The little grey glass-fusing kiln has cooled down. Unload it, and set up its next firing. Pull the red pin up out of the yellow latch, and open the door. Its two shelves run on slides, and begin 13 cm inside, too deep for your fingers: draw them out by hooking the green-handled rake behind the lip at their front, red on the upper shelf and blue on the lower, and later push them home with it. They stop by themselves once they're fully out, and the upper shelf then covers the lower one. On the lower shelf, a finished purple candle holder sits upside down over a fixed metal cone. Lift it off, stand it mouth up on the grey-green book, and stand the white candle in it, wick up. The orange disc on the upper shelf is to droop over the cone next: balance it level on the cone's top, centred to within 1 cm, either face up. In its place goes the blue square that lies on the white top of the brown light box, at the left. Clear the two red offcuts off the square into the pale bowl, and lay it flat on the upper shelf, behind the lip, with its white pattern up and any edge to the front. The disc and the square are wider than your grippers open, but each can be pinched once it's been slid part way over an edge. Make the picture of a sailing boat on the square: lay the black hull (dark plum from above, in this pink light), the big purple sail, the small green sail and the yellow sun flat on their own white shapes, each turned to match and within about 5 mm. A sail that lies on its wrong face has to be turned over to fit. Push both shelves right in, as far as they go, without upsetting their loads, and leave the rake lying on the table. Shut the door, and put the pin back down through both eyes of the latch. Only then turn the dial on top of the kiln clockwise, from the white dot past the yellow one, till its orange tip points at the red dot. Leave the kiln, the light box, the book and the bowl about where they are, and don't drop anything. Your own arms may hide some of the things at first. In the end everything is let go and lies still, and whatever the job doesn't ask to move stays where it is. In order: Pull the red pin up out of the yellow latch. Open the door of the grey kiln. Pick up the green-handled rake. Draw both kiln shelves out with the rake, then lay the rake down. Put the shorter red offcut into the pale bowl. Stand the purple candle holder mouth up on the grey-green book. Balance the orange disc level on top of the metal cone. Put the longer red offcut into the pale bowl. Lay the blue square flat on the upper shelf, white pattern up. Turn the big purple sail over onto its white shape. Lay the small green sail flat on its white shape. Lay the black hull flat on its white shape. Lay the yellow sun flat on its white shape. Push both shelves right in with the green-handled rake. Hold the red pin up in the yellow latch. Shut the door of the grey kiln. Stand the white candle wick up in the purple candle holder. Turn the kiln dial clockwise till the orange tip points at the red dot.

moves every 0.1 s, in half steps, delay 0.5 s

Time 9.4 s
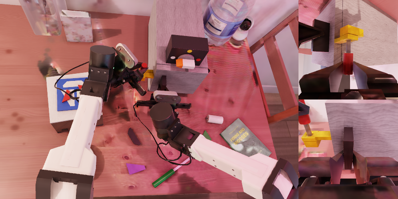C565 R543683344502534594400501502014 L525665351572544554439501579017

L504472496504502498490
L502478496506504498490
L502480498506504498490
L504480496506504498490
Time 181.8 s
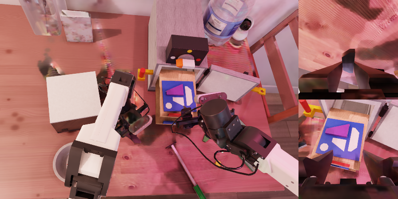C565 R564668319484571568403501476057 L520702304530588464575502567020

R519526483504466502500 L504492502504468496490
R525538481504458502500 L502494498502462496490
R519526487504468502500 L506490502502472494490
R512528493504466504500 L506492504504470494490
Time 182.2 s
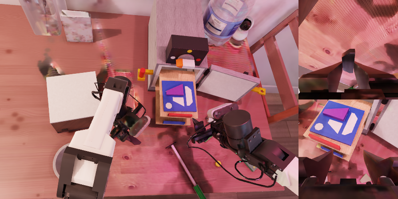C565 R573673313472572563409501458057 L519702302536588470561502579020

R516542495504460504500 L502492498502464496490
R512536497504468502500 L504490502504472496490
R506534498506466502500 L504492504504472494490
R510544501506460504500 L502494500502466494490
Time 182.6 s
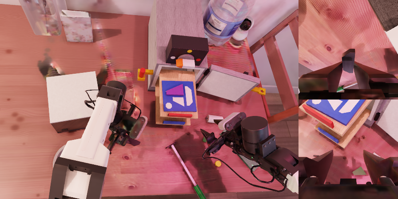C565 R580681309460573556419501442057 L518701301541589478544502590020

R512538499502468502500 L504490502502472494490
R510538499504464504500 L504490504504470496490
R512546499506458504500 L504490500504464496490
R514550497504462504500 L500490500504456496490
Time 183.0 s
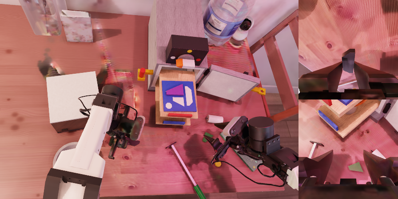C565 R584689308451572548430500428057 L517701300544589486527502596020

R508534496504468504500 L498494504504454496490
R498512498506480504500 L496498504504454496490
R494498498504488504500 L496498504506454498490
R492494496502492506500 L496508504506456498490
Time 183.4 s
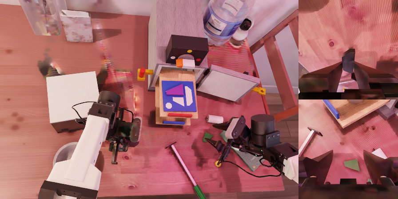C565 R588698309442572538445500416057 L517700298546589494509502600020

R492494496500494506500 L498518506506456498490
R494496496500496506500 L500538508506464498490
R494496496500496506500 L501550512506472496490
R494494498500496506500 L503530514508484496490
